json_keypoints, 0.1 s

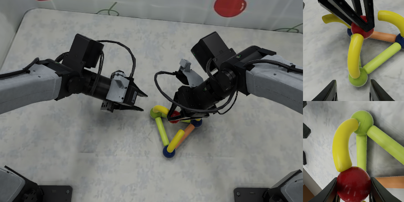R 201 -59 91, -18 58 -79, 21 -76 -61, 35. L 239 35 94, -11 -86 -51, -94 26 -23, 36. Camera -20 -1 678, 41 1 -91, 1 -100 -1
{"right": {"points": [222.6, -128.6, 185.7, 195.0, -37.9, 107.1, 206.6, -79.6, 73.9]}, "left": {"points": [251.9, 137.3, 154.5, 212.7, 41.8, 87.2, 265.2, 27.5, 100.0]}}

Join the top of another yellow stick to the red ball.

{"right": {"points": [222.7, -129.4, 185.5, 196.4, -42.8, 103.8, 205.5, -75.7, 77.4]}, "left": {"points": [222.8, 142.1, 157.9, 195.0, 39.5, 95.5, 250.7, 35.1, 103.3]}}
